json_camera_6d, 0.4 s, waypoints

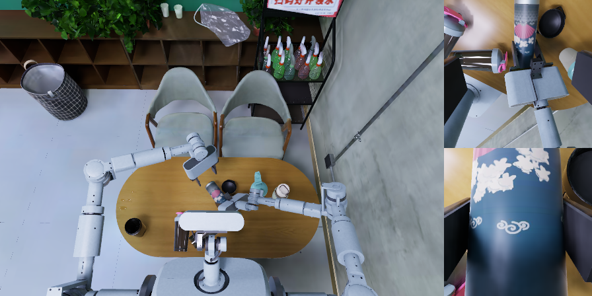R 3 298 1458, -45 9 89, 79 -43 44, 65. L -73 137 1233, 11 56 82, 77 -57 28, 87. Camera 1526, 0 -46 -89
{"right": {"position": [0.003, 0.298, 1.458], "rotation": [-0.425, -0.897, -0.118, 0.787, -0.431, 0.442], "gripper": 0.065}, "left": {"position": [-0.073, 0.137, 1.233], "rotation": [-0.625, -0.602, 0.497, 0.773, -0.568, 0.284], "gripper": 0.087}}

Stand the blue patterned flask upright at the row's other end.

{"right": {"position": [-0.014, 0.220, 1.484], "rotation": [0.008, -1.000, -0.029, 0.881, -0.006, 0.472], "gripper": 0.024}, "left": {"position": [-0.073, 0.137, 1.233], "rotation": [-0.624, -0.602, 0.498, 0.773, -0.567, 0.284], "gripper": 0.088}}
